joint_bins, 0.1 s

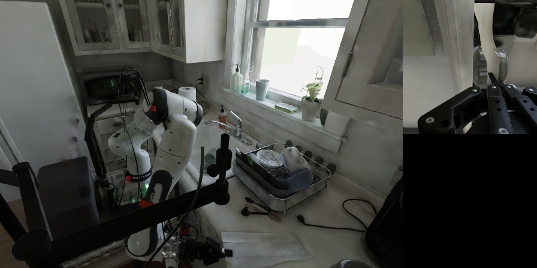R joints -51 43 -43 -138 133 75 -66, 158 -558 24, 83 -55 -3, 3 -2 100, 2. Camera -110 -852 699, 42 77 -48, 88 -48 0

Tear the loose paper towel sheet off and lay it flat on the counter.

128 128 128 128 128 128 128 120
